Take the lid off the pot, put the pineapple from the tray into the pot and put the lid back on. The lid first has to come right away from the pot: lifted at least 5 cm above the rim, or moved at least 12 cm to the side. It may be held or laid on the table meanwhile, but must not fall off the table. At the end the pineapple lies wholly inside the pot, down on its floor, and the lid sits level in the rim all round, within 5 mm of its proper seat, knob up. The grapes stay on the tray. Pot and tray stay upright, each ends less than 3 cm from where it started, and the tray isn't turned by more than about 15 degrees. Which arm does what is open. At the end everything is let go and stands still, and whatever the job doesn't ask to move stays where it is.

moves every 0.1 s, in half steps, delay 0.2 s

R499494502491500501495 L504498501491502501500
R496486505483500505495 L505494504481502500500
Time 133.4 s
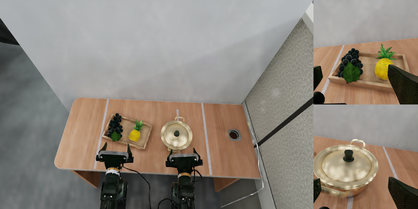C557 R537727336504539592599486501100 L456721342498527596599511499100

R495474515469500508489 L509488510466506501500
R492464523461498509491 L516482514458508500500
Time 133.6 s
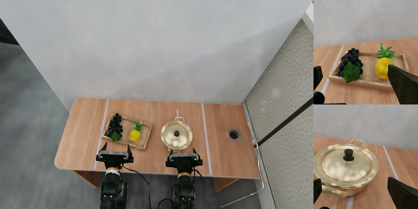C557 R537727336504541591599487501097 L456722342498530595599512498100

R489464537454498509485 L522484523451510502493
R488468545450500510489 L524488528446510502493
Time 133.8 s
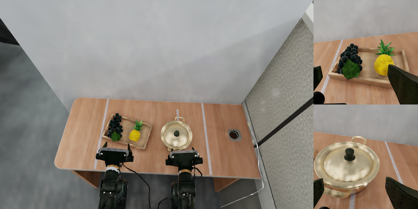C557 R537725337503550587600490502089 L457721343499539592599512496100

R487480555446502509485 L526494535444510502494
R489488562445504506489 L528500540444510503500
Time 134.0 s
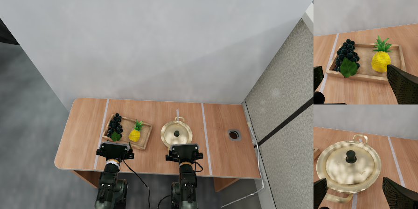C557 R536722340500561579600494504080 L459720345501552585599512491095

R489500566447504505486 L532508543444512503500
R488508566450502504491 L537514545443512505500
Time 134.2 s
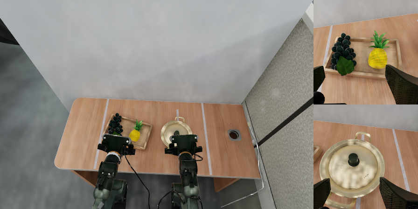C557 R534720345499572569600498504070 L460720348503565576599511487092

R489514555461502501491 L541522546443512505494
R489516543470502502495 L543528547443512505494
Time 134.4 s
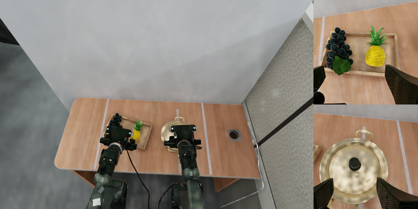C557 R534720350498582557600500503061 L463720351504576565598510482091

R494510523480502502500 L542536544446512504494
R498502512491502501500 L543542541447512505500
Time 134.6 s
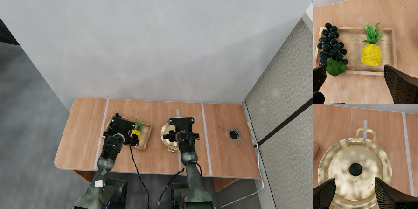C557 R533723355498588547600500503055 L466722355504586551597509477087

R499498504 L538538530458510504500
L532532524467508503500
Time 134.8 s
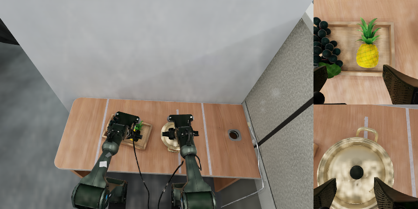C557 R532724357498591542600501503054 L469726359504593537596506474083

L519518511480506502500
L511508504489504500500
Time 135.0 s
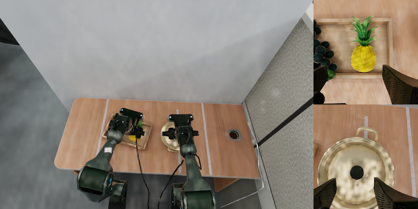C557 R532724357498591542600501503054 L471730362503597526595505471083

L509500499
L509498499
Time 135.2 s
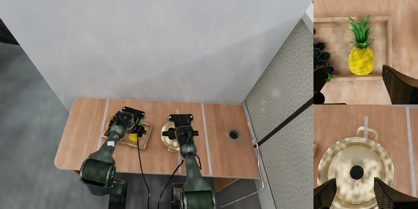C557 R532724357498591542600501503054 L472732363503598521595504469083

L508498501
L506500500
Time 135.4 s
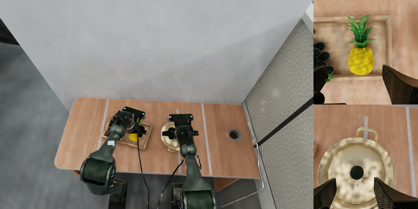C557 R532723357498591542600501502054 L473732363502598520595504469083

L506500500
L506500500
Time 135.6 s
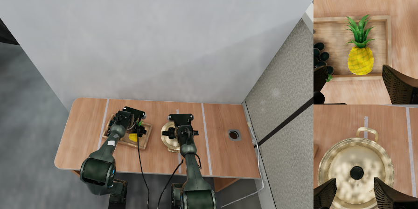C557 R532723357498591542600501502054 L473732363502598520595504469083

L506500500
L506498500
L504498499
hold
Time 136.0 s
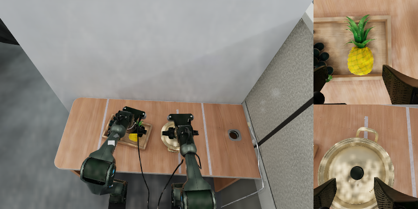C557 R532723357498591542600501502054 L473732363503598520595504468083

hold
hold
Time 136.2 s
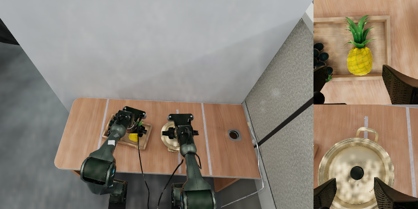C557 R532723357498591542600501502054 L473732363503598519595504468083

R499518504 L504512501494498500500
R499536508 L504526501487496502500
R498554516500500500494 L505548504480494503495
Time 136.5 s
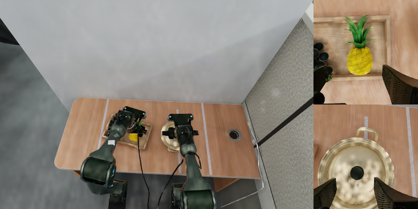C557 R532723357498591542600501502054 L473732363503598519595503468083

R501566522501500498494 L507564505477494505495
R501558522 L506570506482494502500
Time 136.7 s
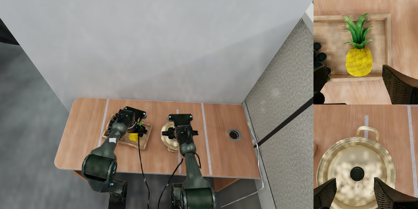C557 R532726358498591541600501502053 L474734363502599515595503469081

R502548520 L504568506491494501500
R502528513 L503558510
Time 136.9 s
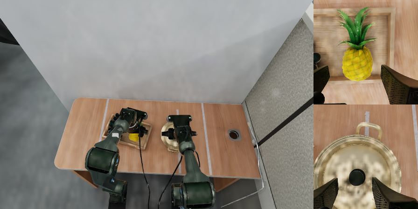C557 R532731359498591540600502502049 L474740363500600507595502469078

R502514507 L502550507
R504508501501498498460 L502532505503498499460
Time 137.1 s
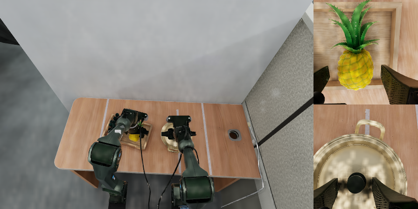C557 R531735361498591541600502501049 L474745363500600505595502470078

R503508499501498498460 L501516503503498499460
R503508497501498498466 L501508503502498501460
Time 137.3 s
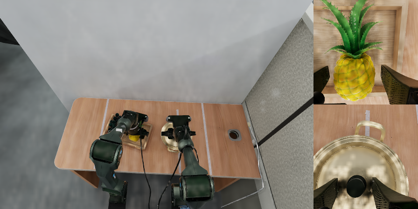C557 R531735362498591541600502501042 L474749364500600504596502471071

R503512492498498499479 L500506500502498501460
R503512492498498499479 L500506500502498501460
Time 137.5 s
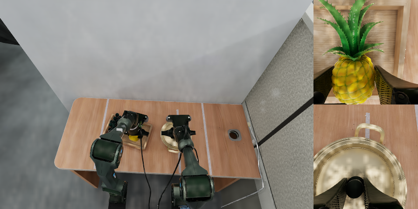C557 R531734362498590543600501502022 L474750364500600505596502471057

R501512492498498499479 L500506500502500501460
R503486492 L499484502504500499490
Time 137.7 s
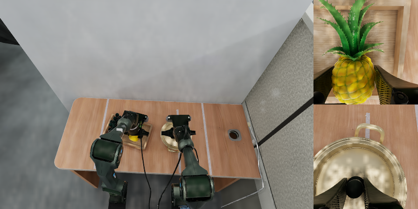C557 R531734362498590543600501502022 L474750364500600505596501471057

R503458492 L499462502507500498490
R519428488496506499490 L499426502510500497490
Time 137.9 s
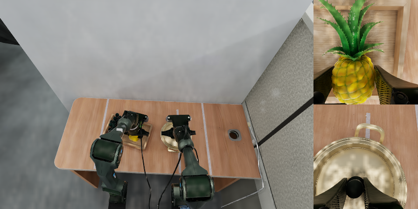C557 R531734362498591542600501503022 L474750364500600505596501471057

R537404485501514498490 L501398503514500496490
R574428475503530499490 L513384498515498495490
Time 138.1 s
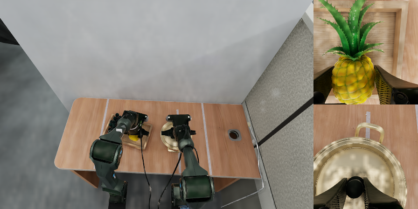C557 R531732361498591540600501502022 L475747364500600506596502471057

R604462463503542499490 L525382496515498495490
R624488455501550498490 L557408488513500492490
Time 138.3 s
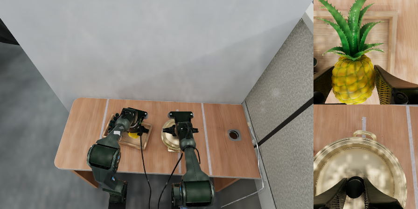C557 R534724361500591541600501498022 L475739365501599510596502471057

R629498454501552498490 L582436484512498489490
R627502452501552498490 L580464484508498490490
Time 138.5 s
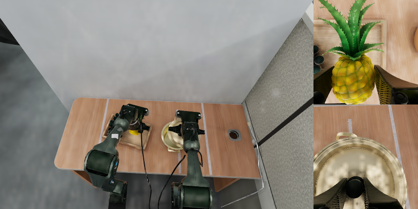C557 R543721358505591541599501485022 L478730365503599514596501470057

R626504449501552498490 L569478486507496492490
R621504451501550498490 L539486492504496495490
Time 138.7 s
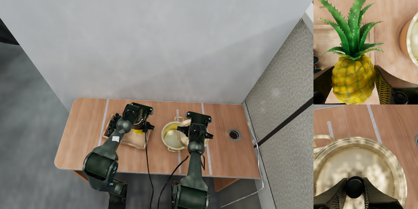C557 R554721355511591540595502470022 L485725364505599516595500470057

R618504455501548498490 L518490498503496497490
R599502465501538498490 L504492501
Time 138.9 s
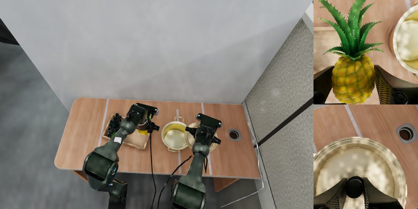C557 R564721351517591537589501455022 L490724362507598517595499470057

R583498476503530497490 L501494503
R552494491504516495490 L501494503
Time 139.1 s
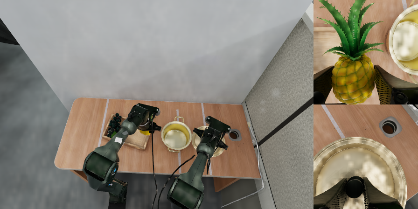C557 R573723346521592533582501443022 L491724362507598517596498471057

R528494499504508495490 L499494502
R514494503 L499494502
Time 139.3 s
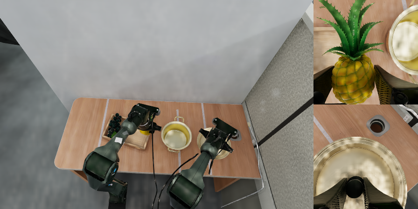C557 R578723344524592531577501437022 L491724362507598517596498471057

R512494502 L499494502
R512494502 L499494502
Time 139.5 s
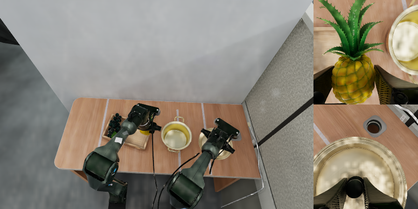C557 R579723344524592531576501436022 L491724362507598517596498471057

R512494502 L499494502
R512494502 L499494502
R512494502 L499494502
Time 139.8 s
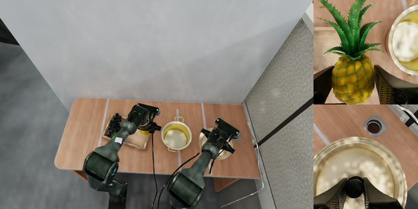C557 R580723344524592531576501436022 L491724362507598517596498471057

R509494503 L499496502
R506496502
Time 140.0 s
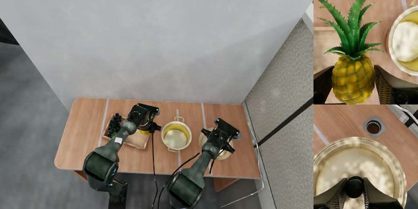C557 R580723344525592531576501435022 L491724362507598518596498471057

hold
hold
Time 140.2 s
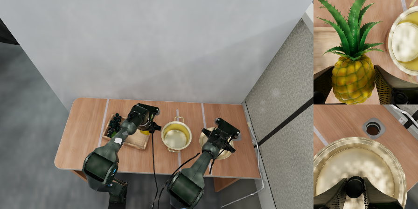C557 R581722345526591532576501435022 L491723362508598518596498472057

hold
L527498497
L551498493504500499490
L588500486506500502490
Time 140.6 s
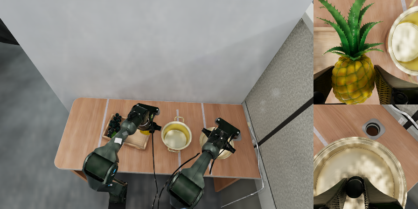C557 R581722345526591532576501435022 L492723362508598518596498472057

L612504484506498502490
L627508483505498504490
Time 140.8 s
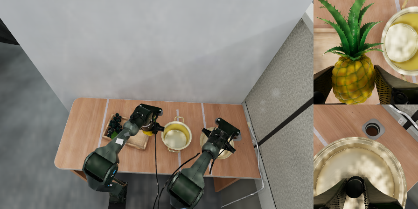C557 R581722345526591532576501435022 L497722361508598519596498471057

L634508481508496503490
L621524481500496506490
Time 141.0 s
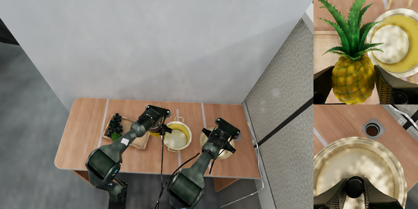C557 R581722345526591532576501435022 L506722359508597521596499471057

L606542482493496508490
L562566488481498512490
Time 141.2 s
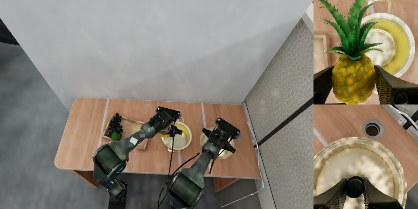C557 R581722345526591532576501435022 L518722358508597523596499471057

L527582490474498514490
L503586492472498513490
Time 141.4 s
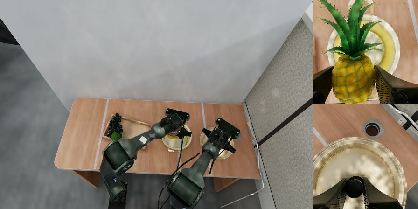C557 R581722345526591532576501435022 L527726356506597522596500471057

L496586494473498510490
L495580496483500507490
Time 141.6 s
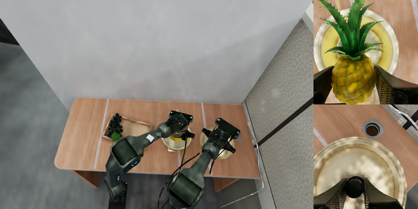C557 R581722345526591532576501435022 L530732356503599516596502472057

L495576496488500504490
L496572499493500502490
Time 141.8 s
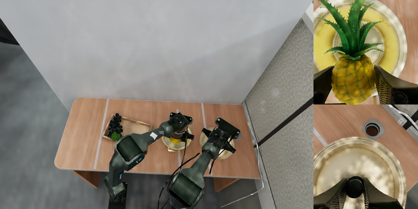C557 R581722345526591532576501435022 L529738355500600510596502472057

L496568499
L496548501497500501514
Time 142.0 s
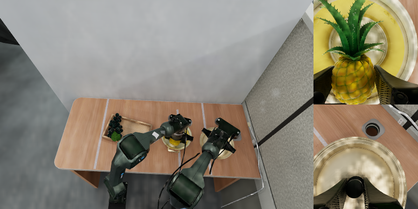C557 R581722345526591532576501435022 L529743355500600508596503472057

L496530501497500501510
L496518501497500501508
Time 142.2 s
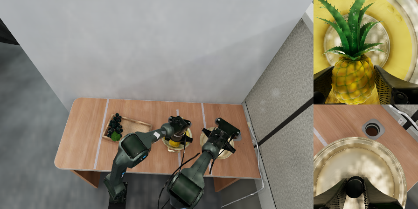C557 R581722345526591532576501435022 L529748355500600507596502472057

L494514498
L494514498
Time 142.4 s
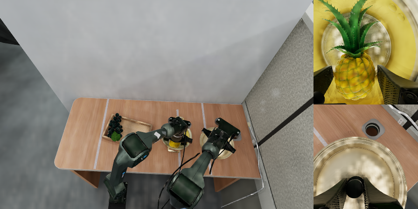C557 R581722345526591532576501435022 L529749355500600507596502472067

L494516498
L494514498
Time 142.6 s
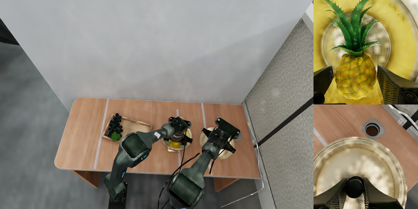C557 R581722345526591532576501435022 L530749355500600507596502472067

L494514498
L492514497
L492516497
L492516497
L494514498
L494514498
L494514498
L494514498
L494514498
L494512498
L494508498
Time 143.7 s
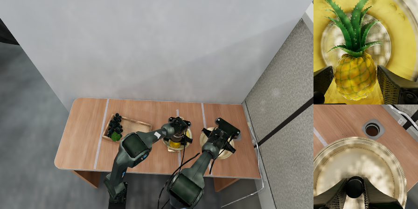C557 R581722345526591532576501435022 L529749355500600507596502472067

L496504499
hold
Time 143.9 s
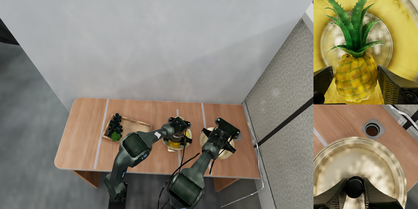C557 R581722345526591532576501435022 L529750355499600506596503472067

hold
hold
